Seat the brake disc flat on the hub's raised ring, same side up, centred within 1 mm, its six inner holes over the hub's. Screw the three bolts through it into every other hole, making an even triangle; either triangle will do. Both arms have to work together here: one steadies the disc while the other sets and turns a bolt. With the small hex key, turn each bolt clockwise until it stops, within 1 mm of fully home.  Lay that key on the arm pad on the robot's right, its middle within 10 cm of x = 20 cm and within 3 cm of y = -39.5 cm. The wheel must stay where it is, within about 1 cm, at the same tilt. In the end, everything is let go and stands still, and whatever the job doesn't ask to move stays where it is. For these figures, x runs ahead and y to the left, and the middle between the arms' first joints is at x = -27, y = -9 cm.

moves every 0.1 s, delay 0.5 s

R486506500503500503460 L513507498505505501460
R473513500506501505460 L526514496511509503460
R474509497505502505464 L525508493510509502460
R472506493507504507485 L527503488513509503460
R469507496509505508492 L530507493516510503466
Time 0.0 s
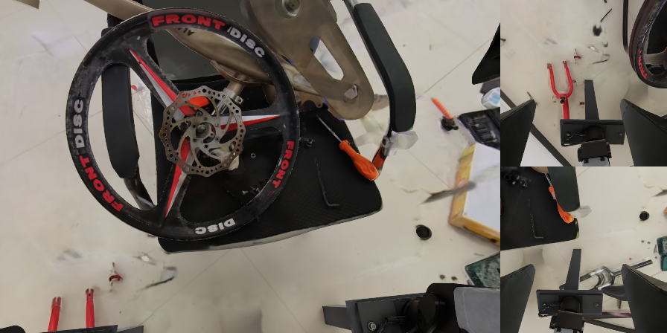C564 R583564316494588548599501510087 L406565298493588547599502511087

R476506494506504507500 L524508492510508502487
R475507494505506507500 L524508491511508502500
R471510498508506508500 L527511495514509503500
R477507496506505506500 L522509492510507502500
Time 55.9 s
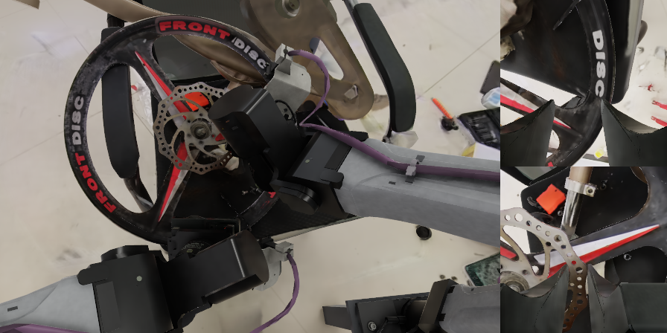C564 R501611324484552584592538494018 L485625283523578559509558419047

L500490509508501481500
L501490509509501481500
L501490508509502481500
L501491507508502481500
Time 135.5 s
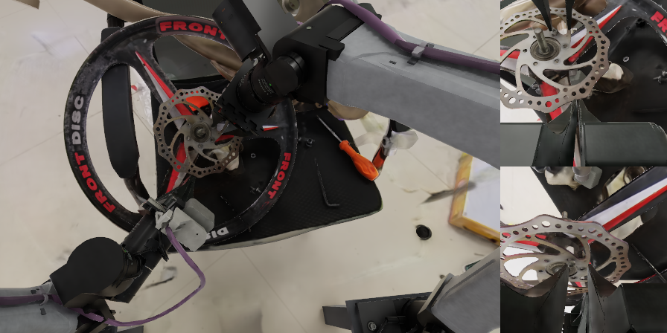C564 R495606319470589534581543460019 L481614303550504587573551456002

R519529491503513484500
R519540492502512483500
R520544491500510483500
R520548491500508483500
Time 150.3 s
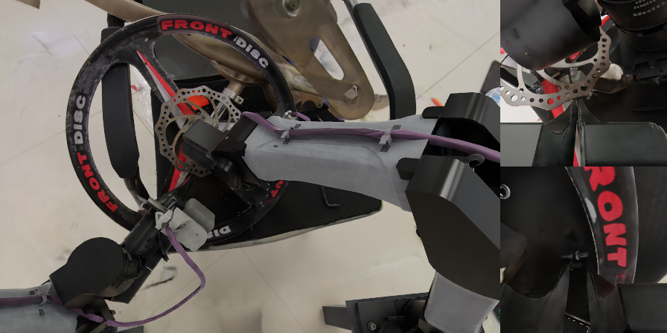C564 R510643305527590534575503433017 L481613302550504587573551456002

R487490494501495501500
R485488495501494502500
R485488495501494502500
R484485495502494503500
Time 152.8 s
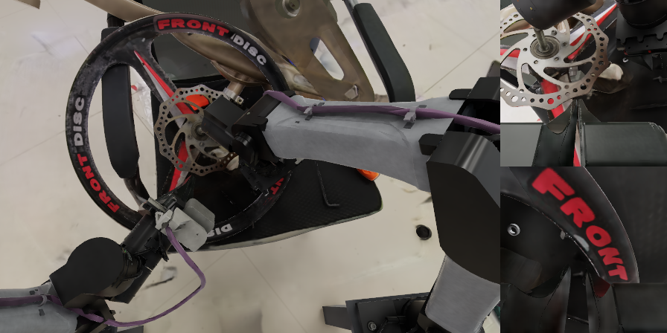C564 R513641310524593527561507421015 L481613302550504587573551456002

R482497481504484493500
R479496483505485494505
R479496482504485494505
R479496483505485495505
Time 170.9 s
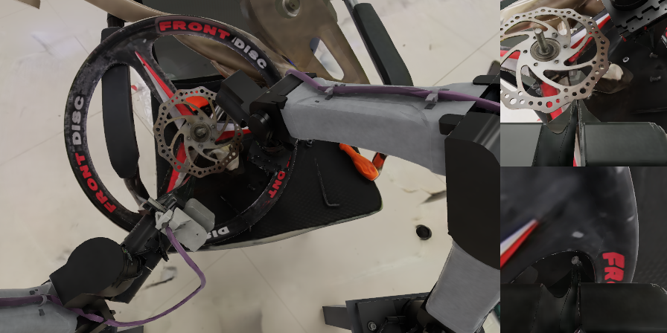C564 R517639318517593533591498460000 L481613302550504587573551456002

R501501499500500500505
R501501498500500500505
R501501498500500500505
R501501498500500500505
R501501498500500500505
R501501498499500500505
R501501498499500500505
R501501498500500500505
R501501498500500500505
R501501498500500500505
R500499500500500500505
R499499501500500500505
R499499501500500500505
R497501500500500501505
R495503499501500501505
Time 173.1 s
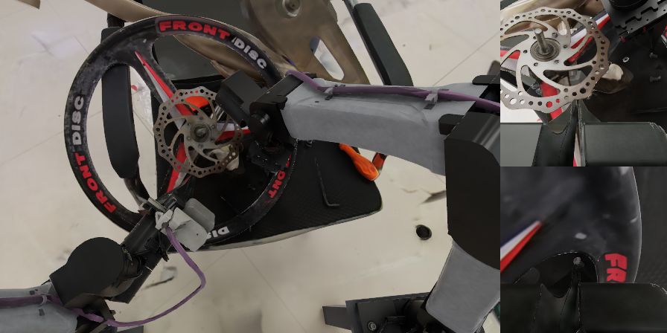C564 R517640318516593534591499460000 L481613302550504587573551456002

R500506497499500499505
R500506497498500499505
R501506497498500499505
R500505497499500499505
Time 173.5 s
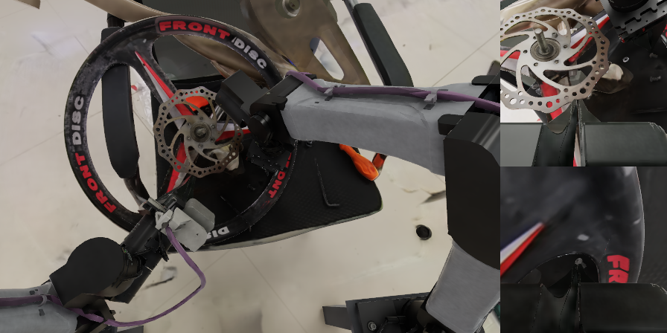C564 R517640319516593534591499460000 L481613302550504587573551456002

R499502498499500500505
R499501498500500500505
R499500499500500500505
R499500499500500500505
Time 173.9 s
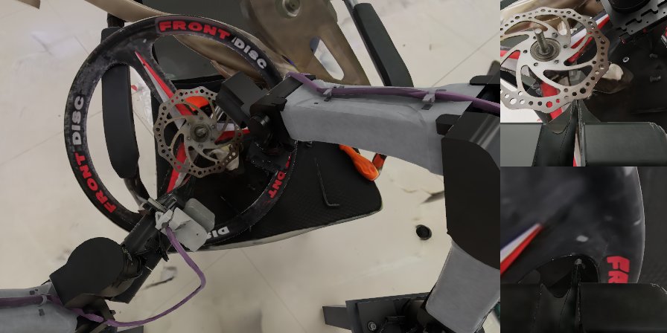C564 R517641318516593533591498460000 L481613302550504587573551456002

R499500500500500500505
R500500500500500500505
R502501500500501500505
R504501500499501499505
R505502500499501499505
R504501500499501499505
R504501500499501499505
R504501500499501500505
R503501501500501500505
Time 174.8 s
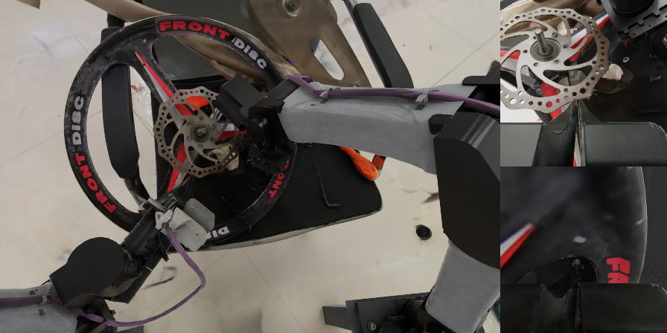C564 R517642318517593533591498459000 L481613302550504587573551456002

R503501500499501499505
R503501499499500499505
R502501500500500500505
R501501500500500500505
R502501499499500499505
R502501499499500499505
R501501500500500500505
R501500499500500500505
R502499498500500500505
R502499498500500500505
R501499499500500500505
R502499498500500500505
R501499499500500500505
R501499499500500500505
R501499499500500500505
R501499499500500500505
R501499499500500500505
R501498499500500500505
R501498499500500500505
R501498499500500500505
R501498499500500500505
R501498499500500500505
R501498499500500500505
R501498499500500500505
R501498499500500500505
R501498499500500500505
R501498499500500500505
R500497500501500501505
R498496501501500501505
R498497501501500501505
R498497502501500501505
R498497501501500501505
R498497501500500501505
R499497501500500501505
R498496502501500501505
R498497502501500501505
R498497501501500501505
R498497501501500501505
R499497501500500500505
R499497501500500500505
R497497502501500501505
R498497502501500501505
R498497502501500501505
R498497502501500501505
R498497502501500501505
R498497501501500501505
R498497501501500501505
R498497501500500501505
R499497501500500500505
R498497502501500501505
R498498502501500501505
R498498502501500501505
R499498501500500500505
R499498501500500500505
R497499502501500502505
R496501502501500503505
R496503502501500503505
R495505503501500504505
R497507502501500504505
R499507500501500504505
R502509498500500503505
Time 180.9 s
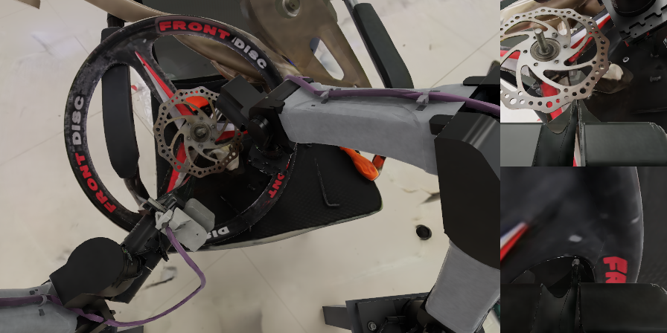C564 R517642318517593533591498459000 L481613302550504587573551456002

R502509497499500503505
R502509498499500503505
R501509498500500503505
R501509498499500502505
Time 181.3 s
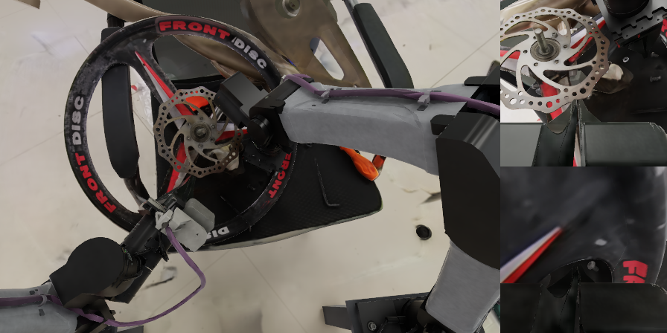C564 R514641320511592537591505459000 L481613302550504587573551456002

R502509497499500501505
R502508497498500501505
R502508497498500501505
R500500500500500500505
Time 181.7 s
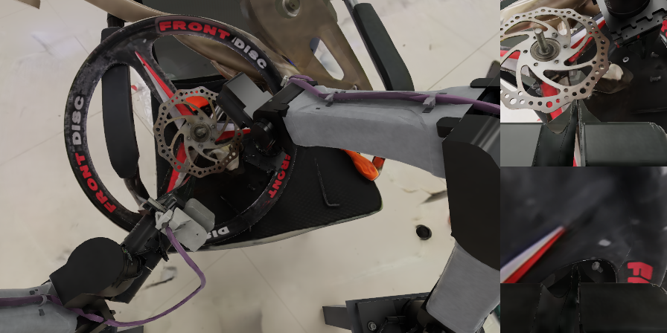C564 R513641320508592538591509460000 L481613302550504587573551456002

R500500500500500500505
R500500500500500500505
R500500500500500500505
R500500500500500500505
R500500500500500500505
R500500500500500500505
R500500500500500500505
R502498498500500497505
R504496495500499494505
R506496495500499492505
R506495499502499492505
R503495501503499493505
R504497500502499492505
R505498500502499491505
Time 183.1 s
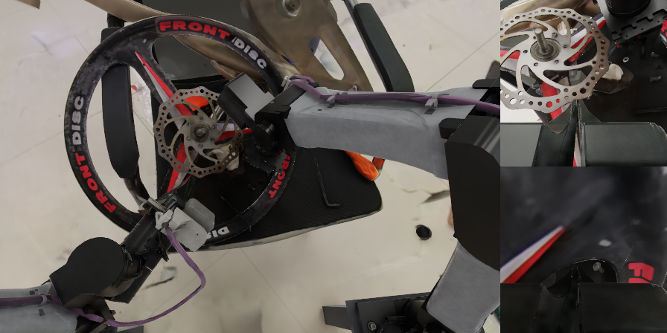C564 R514642319509592537591507459000 L481613302550504587573551456002

R505499500502499491505
R503501501502500493505
R502503502502500495505
R501504502501500496505
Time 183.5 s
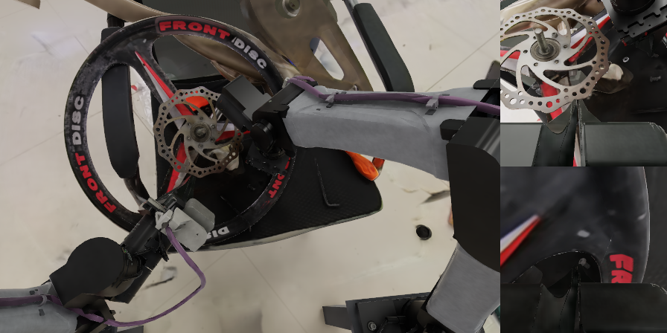C564 R516641318515592536592501460000 L481613302550504587573551456002

R501505501501500496505
R500505501501500496505
R500505501501500496505
R501505500500499496505
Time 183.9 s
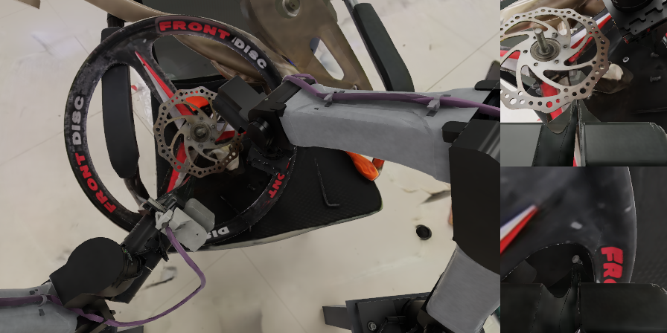C564 R517639318519591537592498460000 L481613302550504587573551456002

R502506499499499497505
R501504500499500498505
R500502500500500499505
R500500500500500500505
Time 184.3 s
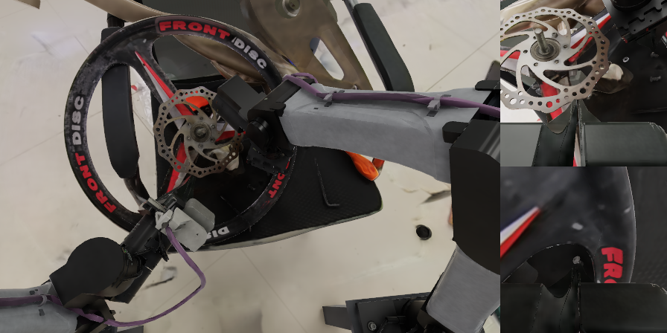C564 R517639318519590538592497460000 L481613302550504587573551456002

R500500500500500500505
R500500500500500500505
R500500499500500500505
R501500498500499500505
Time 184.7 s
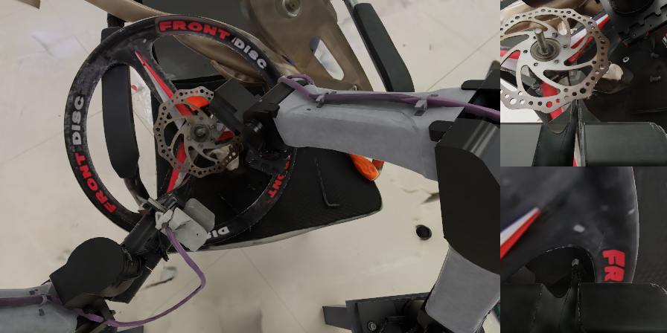C564 R518640318522590538591494460000 L481613302550504587573551456002

R501500497500499500505
R502501497499499499505
R503503496499499499505
R503504497499500499505
R503505497498500498505
R503506497498500498505
R502506498499500499505
R501504498499500499505
R501502498499500499505
R501502499499500500505
R501502499500500500505
R501502499500500500505
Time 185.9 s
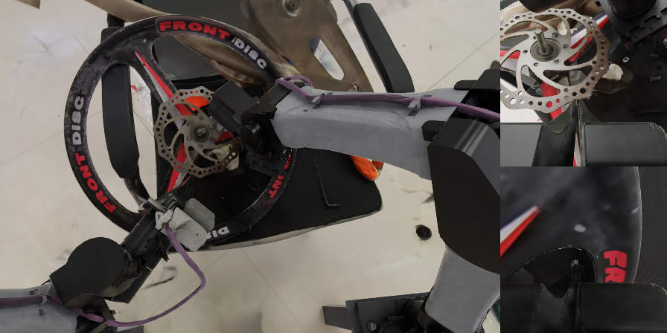C564 R518641318523590537592493460000 L481613302550504587573551456002

R502502498499500499505
R502502498499500499505
R501502499500500500505
R501501499500500500505
R502501498499500499505
R502502498499500499505
R501502499500500500505
R501502499500500500505
R502502498499500499505
R502502498499500499505
R501502499499500500505
R501502499500500500505
R501502499500500500505
R502502498499500499505
R501501499500500500505
R500501500500500500505
R500500502500500500505
R500499505500500500505
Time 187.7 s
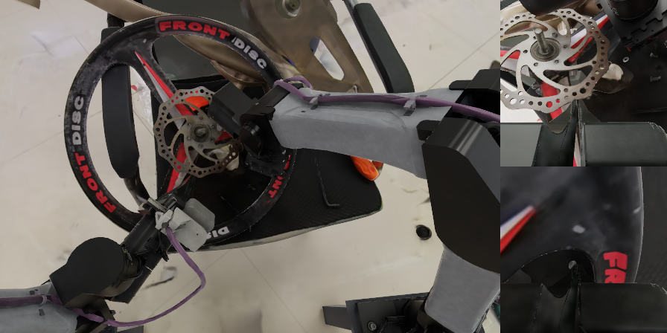C564 R518642317523590537592492461000 L481613302550504587573551456002

R499499505500498502505
R497499504500495503505
R494500503501492504505
R496500500500490505505
R496500498499487506505
R495500496498485507505
R494500495497484507505
R494500494497483508505
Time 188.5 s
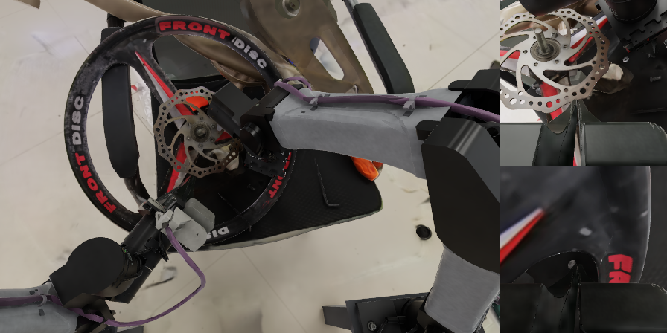C564 R517642319520590539593495463000 L481613302550504587573551456002

R493500494497483508505
R494500493497482508505
R494500493497483507505
R495499492496484507505
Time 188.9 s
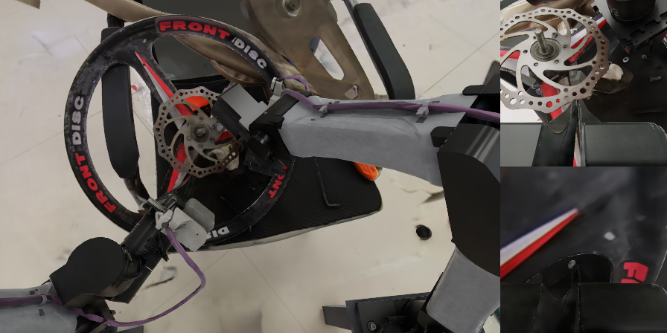C564 R515642319510589545597502475000 L481613302550504587573551456002

R497498493496488505505
R498497496497492504505
R498497496497495503505
R498497496497496503505
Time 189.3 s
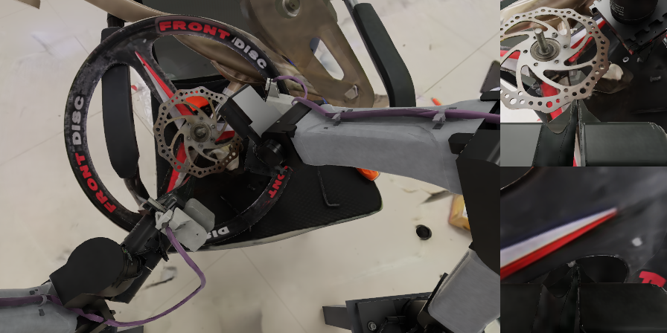C564 R512643319497588547599509489000 L481613302550504587573551456002

R498496496498497503505
R498497496498497503505
R499497496498497503505
R499497498499498502505
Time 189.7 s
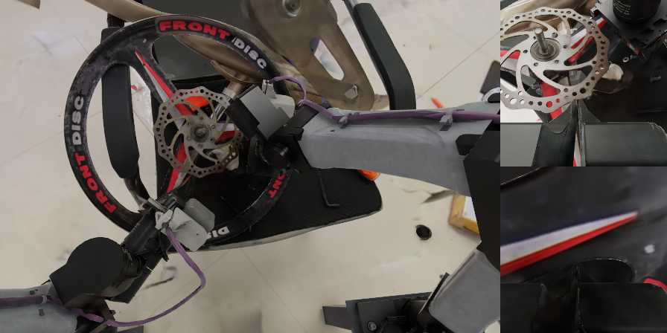C564 R512643319492589546599510496000 L481613302550504587573551456002

R499497500500499502505
R499497502501500501505
R500497502501501500505
R500497503501501500505
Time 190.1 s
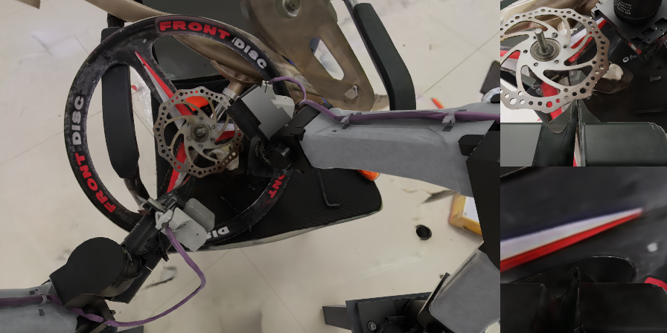C564 R512643318490589544599512498000 L481613302550504587573551456002

R500497503501501500505
R500497503501501500505
R500497503501501500505
R500497503501501500505
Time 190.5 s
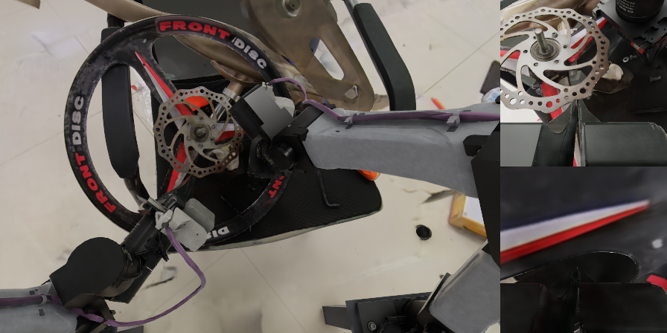C564 R512643317488590542599513500000 L481613302550504587573551456002

R500497503501501500505
R500497503501501500505
R500497503501501500505
R499497503501501500505
R499497503501501500505
R499497503502500501505
R498497504502500501505
R499497503501500500505
R498498503501500500505
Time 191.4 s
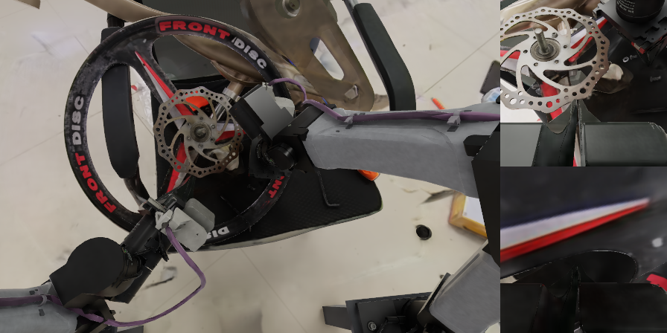C564 R512643317488590542599513500000 L481613302550504587573551456002

R498498503501500501505
R498497502501500501505
R499496501501500501505
R498495501501500501505
R498494501501500501505
R498494501505504501505
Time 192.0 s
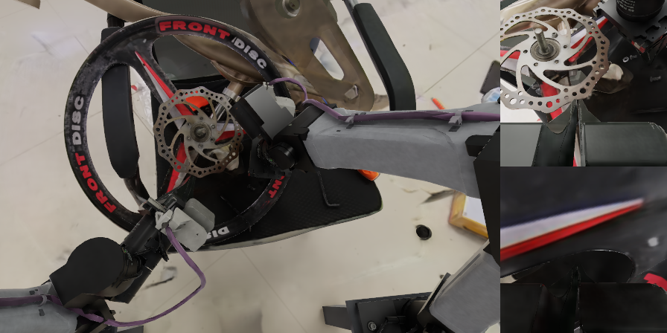C564 R512643317489590542599513499000 L481613302550504587573551456002

R497494500509507501505
R498494499511511501505
R503500494510513499505
R507506492509514498505
R509508494509515498505
R509507496510516498505
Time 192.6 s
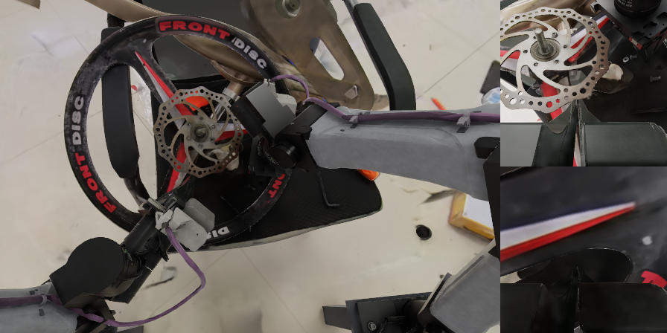C564 R511640320488587548599516497000 L481613302550504587573551456002

R509506497511516498505
R509507498511516498505
R510509498511515497505
R510511498511515497505
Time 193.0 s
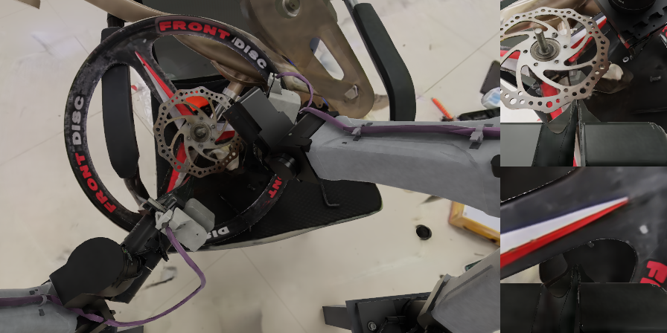C564 R510637321493580559597518487000 L481613302550504587573551456002

R511514497510515496505
R512518495506511496505
R511521494502507495505
R510521492500504495505
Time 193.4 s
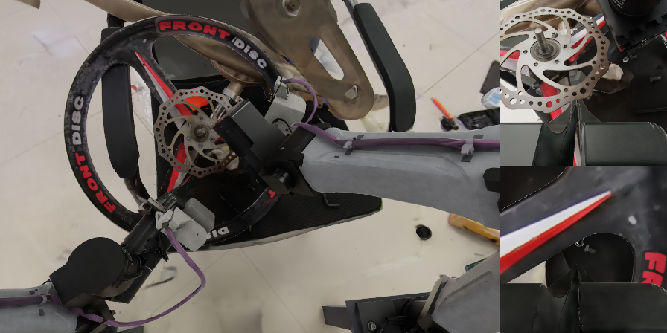C564 R509635323501571570594523475000 L481613302550504587573551456002

R508522490498502495505
R507522490497501494505
R507522489497500494505
R506519490497499495505
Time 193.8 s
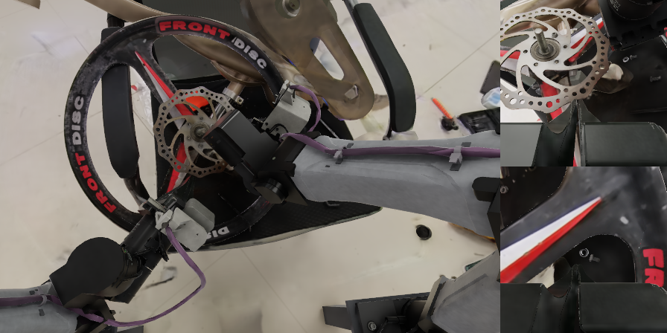C564 R510633325509564577590528466000 L481613302550504587573551456002

R505512493498499497505
R503505497499500499505
R501502499500500499505
R500501500500500500505
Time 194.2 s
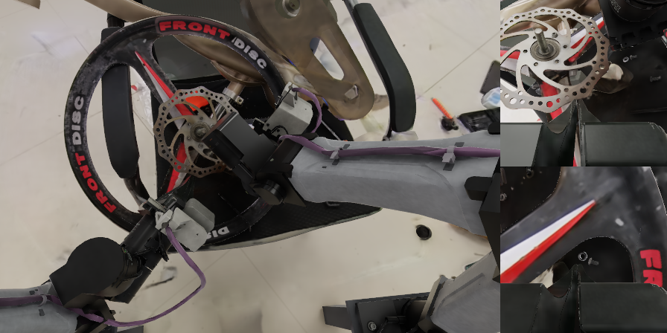C564 R510635324512563577590526464000 L481613302550504587573551456002

R500501500500500500505
R500500500500500500505
R500500500500500500505
R502503503499500500520
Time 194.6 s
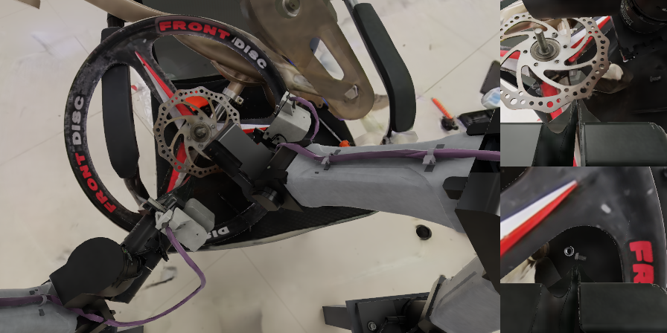C564 R512638322513564575591523464000 L481613302550504587573551456002

R504506505499500499520
R505506505499500499512
R504507504
R504507506
R505507506
R506507507
R505507507
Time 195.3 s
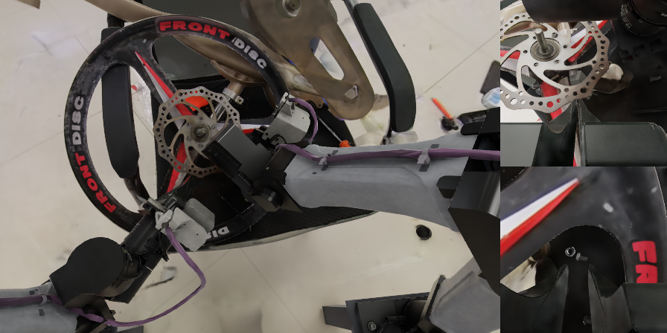C564 R511639323513564576590524464020 L481613302550504587573551456002

R505506506
R504504504
R504503503
R503502503
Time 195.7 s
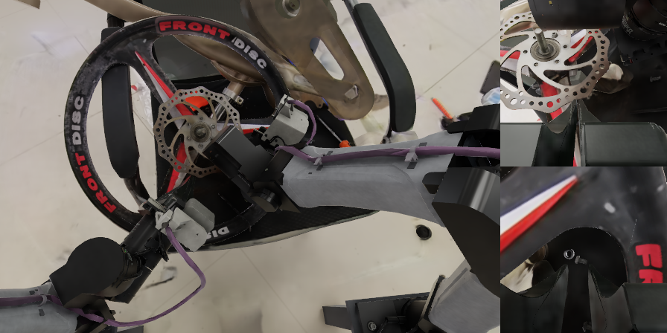C564 R512641324513564576590524464020 L481613302550504587573551456002

R503502503
R503502503
R502502502
R501502501
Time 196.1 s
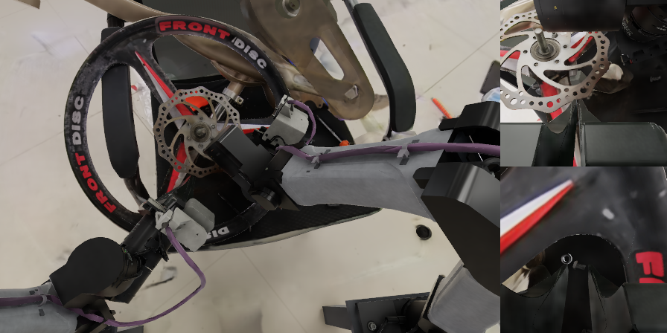C564 R512642325514564576590523464020 L481613302550504587573551456002

hold
hold
hold
hold
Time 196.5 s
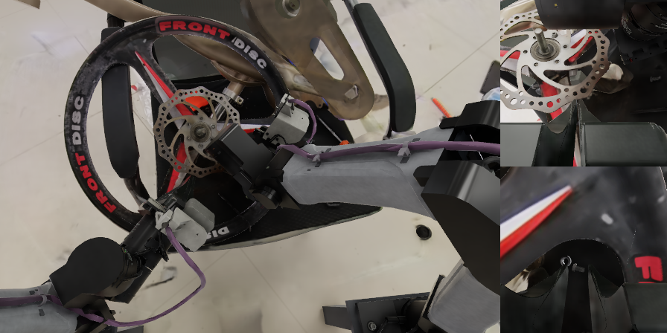C564 R512642325514564576591523464020 L481613302550504587573551456002

R500502500498500500480
R500501500498500500480
R499500499499500500489
R497500499499499501489
